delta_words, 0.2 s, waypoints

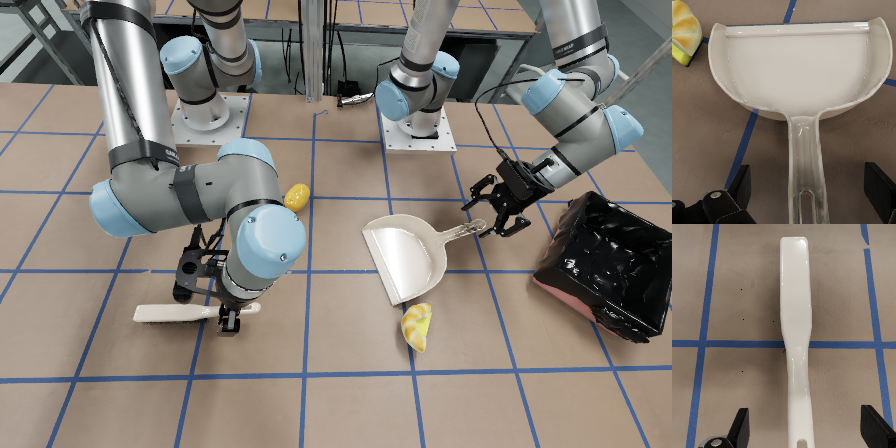R -185 573 144, -42 91 -2, -4 0 100, 77. L 373 579 351, -47 87 -15, -30 0 95, 78. Camera 705, 5 86 50, 100 -6 0

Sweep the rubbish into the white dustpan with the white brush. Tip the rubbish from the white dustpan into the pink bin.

R left 24 down 52 near 1 tipaway 0 close 20 L left 28 down 50 near 7 tipaway 0 close 15
